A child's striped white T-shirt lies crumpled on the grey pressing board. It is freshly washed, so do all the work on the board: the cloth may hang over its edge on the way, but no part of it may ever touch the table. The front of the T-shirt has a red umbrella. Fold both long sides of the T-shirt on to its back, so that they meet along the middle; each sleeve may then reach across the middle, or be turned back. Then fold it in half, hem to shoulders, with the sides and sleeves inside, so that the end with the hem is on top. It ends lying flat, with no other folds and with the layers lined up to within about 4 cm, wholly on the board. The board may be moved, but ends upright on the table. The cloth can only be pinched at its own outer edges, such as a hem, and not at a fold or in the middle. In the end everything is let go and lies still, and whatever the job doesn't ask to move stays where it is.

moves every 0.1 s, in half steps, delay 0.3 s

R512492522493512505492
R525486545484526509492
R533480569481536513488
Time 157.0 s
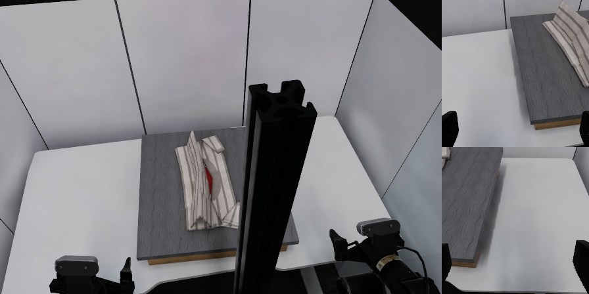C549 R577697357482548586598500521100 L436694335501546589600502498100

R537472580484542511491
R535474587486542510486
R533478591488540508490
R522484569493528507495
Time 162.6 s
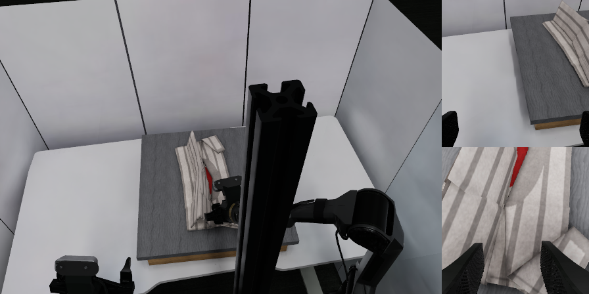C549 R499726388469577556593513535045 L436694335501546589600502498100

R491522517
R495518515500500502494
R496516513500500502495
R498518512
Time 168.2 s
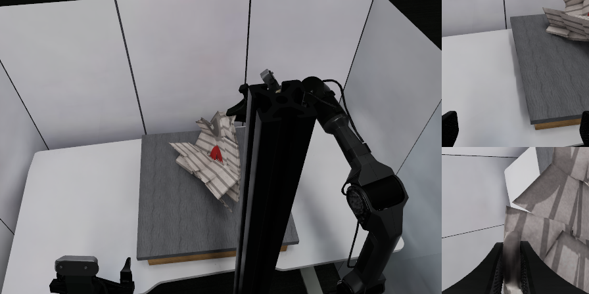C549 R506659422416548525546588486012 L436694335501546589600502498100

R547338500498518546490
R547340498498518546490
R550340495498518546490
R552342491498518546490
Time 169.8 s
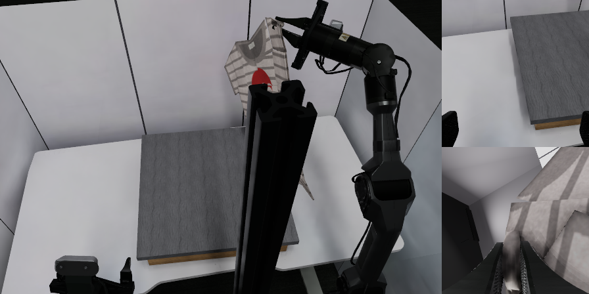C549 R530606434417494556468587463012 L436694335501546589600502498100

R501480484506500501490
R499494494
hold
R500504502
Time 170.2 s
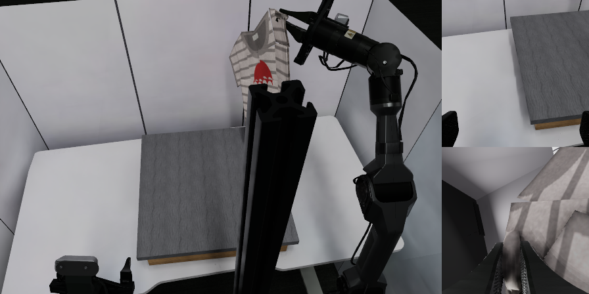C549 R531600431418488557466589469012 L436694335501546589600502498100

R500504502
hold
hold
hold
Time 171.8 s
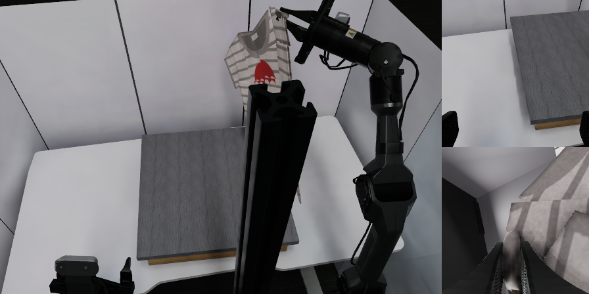C549 R531600430418489556466589469012 L436694335501546589600502498100

hold
R500496498
R501494496
R501494496
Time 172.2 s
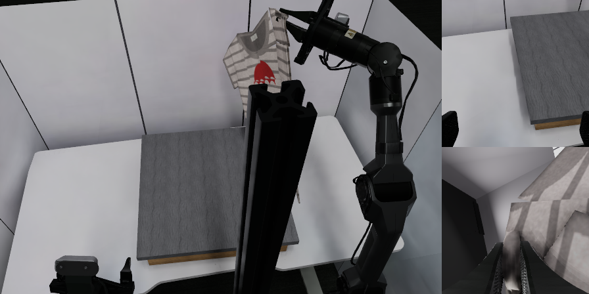C549 R531600431418489556467589468012 L436694335501546589600502498100

R501494496
R501494496
R500496498
hold
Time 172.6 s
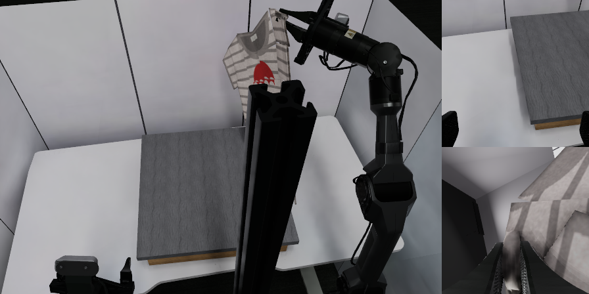C549 R531600431418489556467589468012 L436694335501546589600502498100

hold
hold
hold
hold
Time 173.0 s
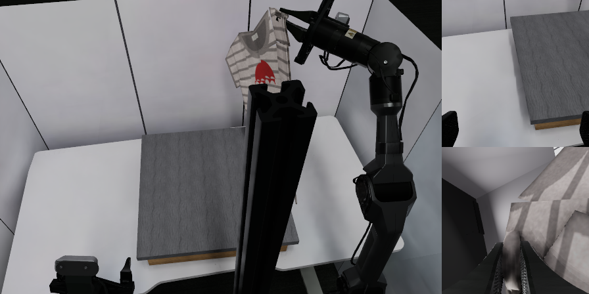C549 R531600431418489556466589469012 L436694335501546589600502498100

hold
hold
hold
hold
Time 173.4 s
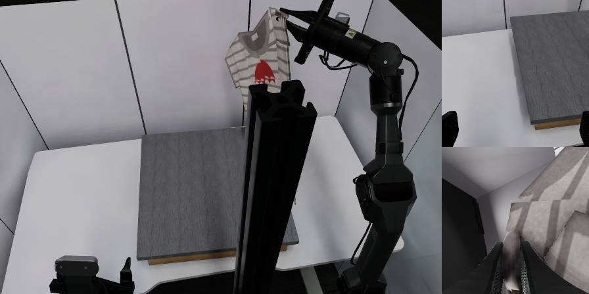C549 R531600431418489556466589469012 L436694335501546589600502498100

hold
hold
hold
hold
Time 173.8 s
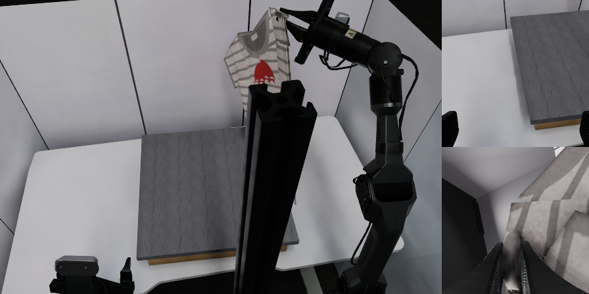C549 R531600431418489556466589469012 L436694335501546589600502498100

hold
hold
hold
hold
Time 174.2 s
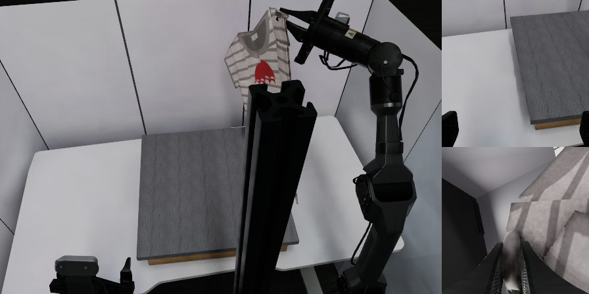C549 R531600431418489556466589469012 L436694335501546589600502498100

hold
hold
hold
hold
hold
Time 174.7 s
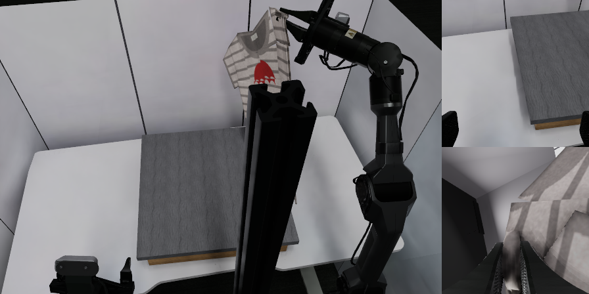C549 R531600431418489556466589469012 L436694335501546589600502498100

hold
hold
hold
hold
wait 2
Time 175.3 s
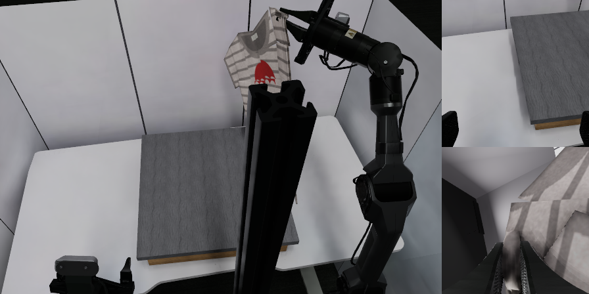C549 R531600431418489556466589469012 L436694335501546589600502498100

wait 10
R513484517501514508490
R529468533499526518490
R538466547498534522490
R540472550500534520490
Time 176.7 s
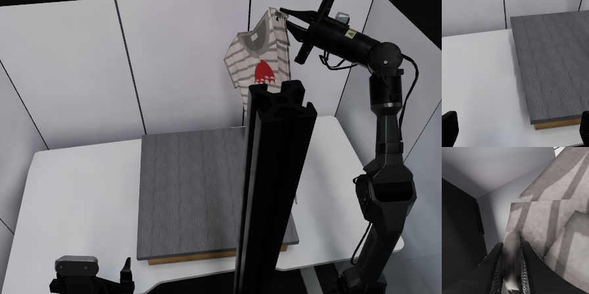C549 R531600431419488557466589469012 L436694335501546589600502498100

R516496537501524508490
R491518527500514500490
R462538506500504490490
R445544488501500484490
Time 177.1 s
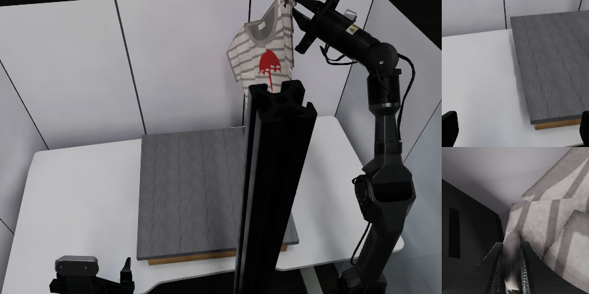C549 R537596439431481570452584475012 L436694335501546589600502498100

R439544475503498480490
R438544469506496479490
R441546467506494479490
R441548467506492477490
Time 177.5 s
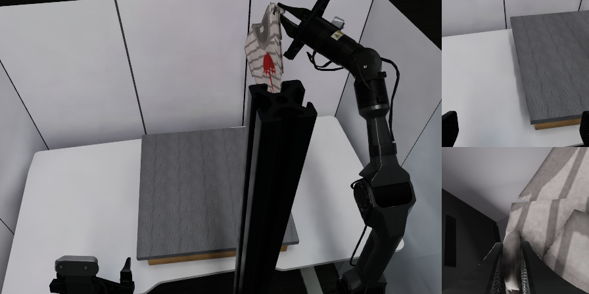C549 R528604439430488570457586472012 L436694335501546589600502498100

R459534477505496483490
R461536477505496481490
R460540473506494479490
R451550467507492475490
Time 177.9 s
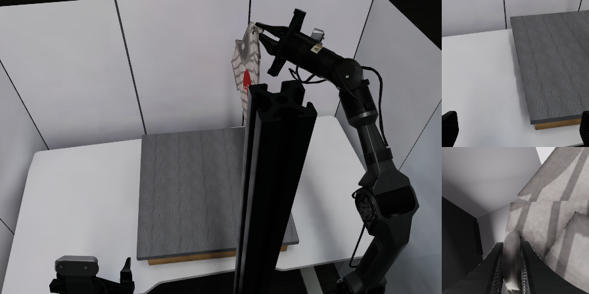C549 R517613434425495566469590470012 L436694335501546589600503498100

R464538473505494481490
R464540473505494481490
R461544471508494479490
R453552467508492477490
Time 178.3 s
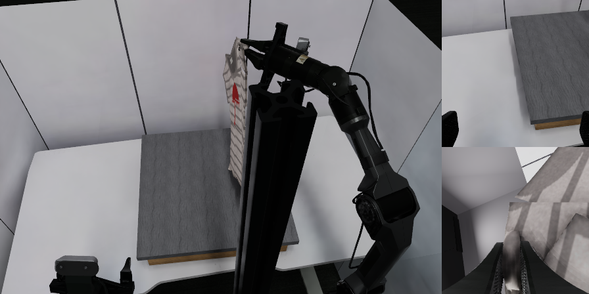C549 R510620430421504561480593469012 L436694335501546589600503498100

R466540476507496483490
R466540476507496483490
R462544473509494481490
R455552468510492477490
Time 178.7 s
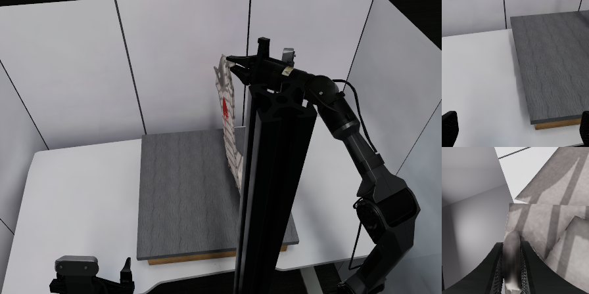C549 R502629425419512557491595469012 L436694335501546589600503498100

R468538476509494483490
R466540476509494483490
R462546475509494481490
R455552470510492479490
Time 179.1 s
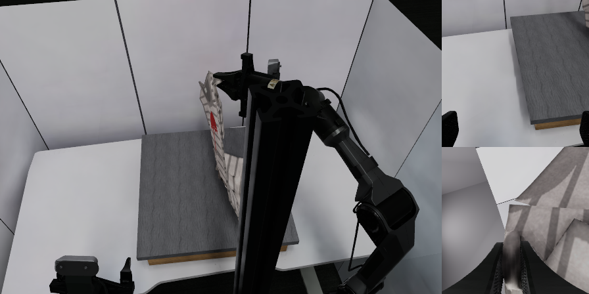C549 R495637420418519553502595470012 L436694335501546589600503498100

R465544478509494483490
R468540484507496485490
R472538489506496487490
R473538491504496487490
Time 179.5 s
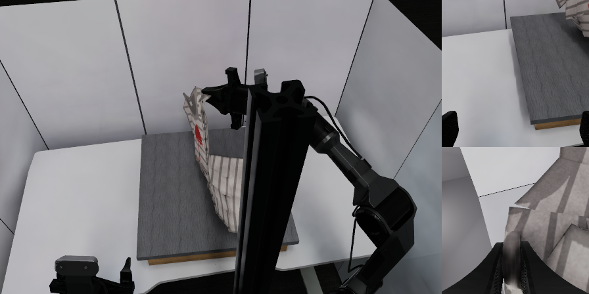C549 R488644415417524550512596474012 L436694335501546589600503498100

R477536492504496489490
R479532494504498491490
R483526495503498492490
R484522497503500492490
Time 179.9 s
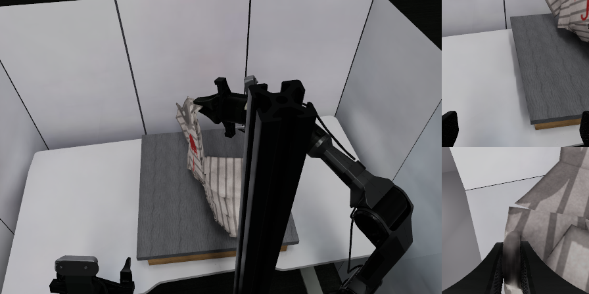C549 R484649413417528548518595476012 L436694335501546589600503498100

R486522498503500492490
R486522498503500492490
R486522498503498494490
R490518500
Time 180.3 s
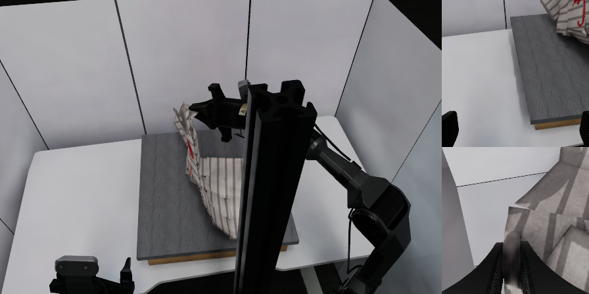C549 R482651411417530547521595476012 L436694335501546589600503498100

R494514501
R496510501
R496508501
R496508501
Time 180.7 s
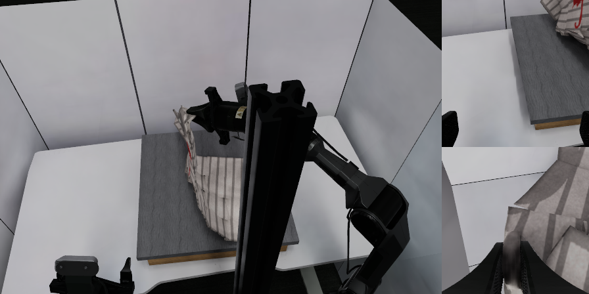C549 R481653411417531547523595477012 L436694335501546589600503498100

R496508501
R496506501
R498504502
hold
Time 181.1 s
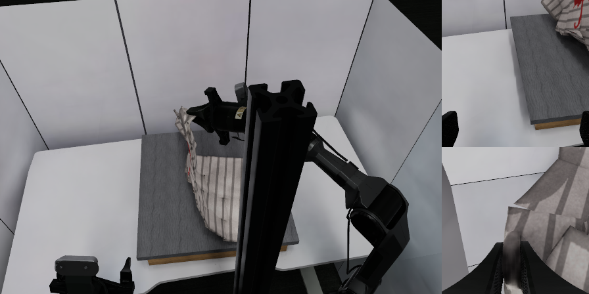C549 R481653411417531547523595477012 L436694335501546589600503498100

hold
hold
hold
hold
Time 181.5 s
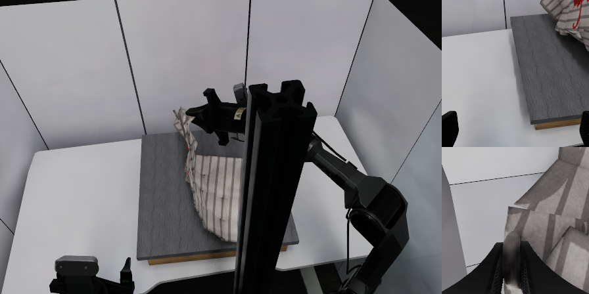C549 R480654411417532547524595478012 L436694335501546589600503498100

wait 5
R522492502501500494490
R546484502502500488490
R565478501503500484490
R579466502505500485490
R577462501505500485490
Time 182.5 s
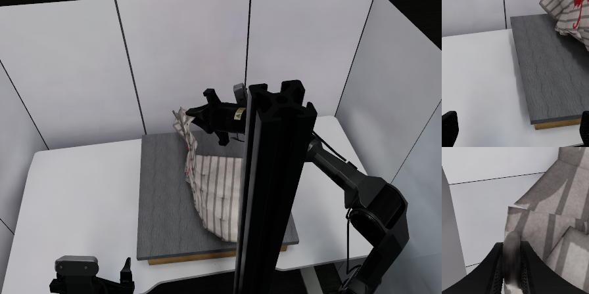C549 R481655411418534546526594478012 L436694335501546589600503498100

R567466498504500487490
R558474496502500488490
R539482497501500492490
R535482496501500494490
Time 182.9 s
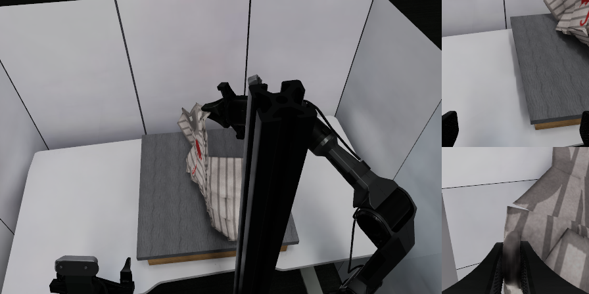C549 R492651412421539547534592479012 L436694335501546589600503498100

R533482496503500494490
R533480496503500494490
R531480495
R529480495503500494490
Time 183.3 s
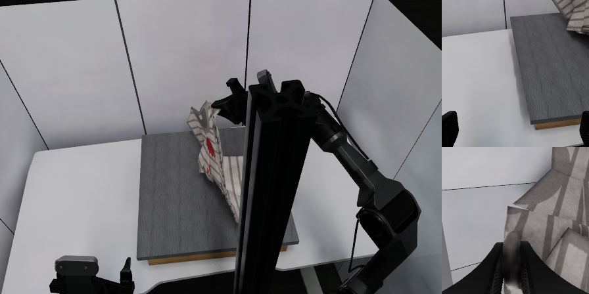C549 R497649413423543547537590479012 L436694335501546589600503498100

R529482495
R529482495
R525484494
R519486493
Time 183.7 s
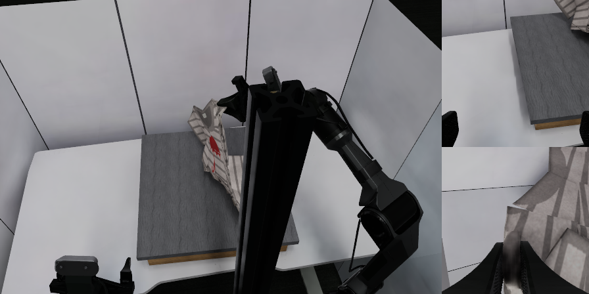C549 R500648413423544547539590480012 L436694335501546589600503498100

R514486492
R512486492
R510486492
R510488492
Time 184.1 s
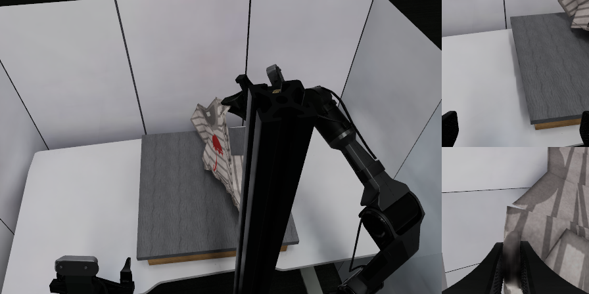C549 R502648413424545548540589481012 L436694335501546589600503498100

R507488493
R505492495
R502496498
hold
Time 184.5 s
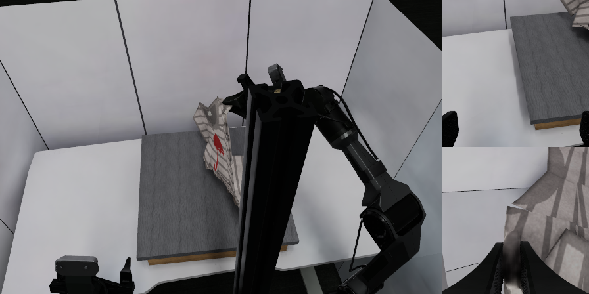C549 R503647413424545548541589481012 L436694335501546589600503498100

hold
hold
hold
hold
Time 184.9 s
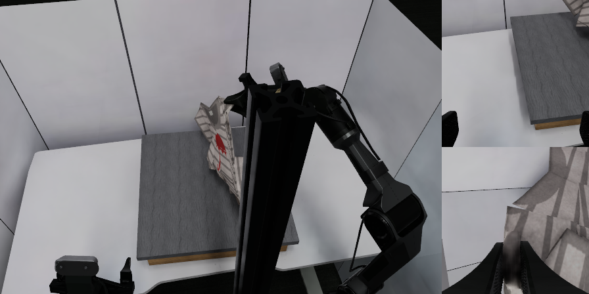C549 R503646412424544548540590481012 L436694335501546589600503498100

hold
hold
hold
hold
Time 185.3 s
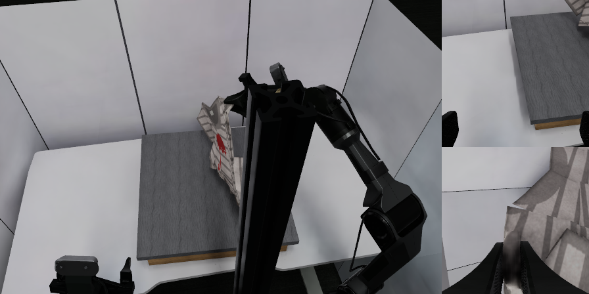C549 R503646412424544548540590481012 L436694335501546589600503498100

hold
hold
hold
hold
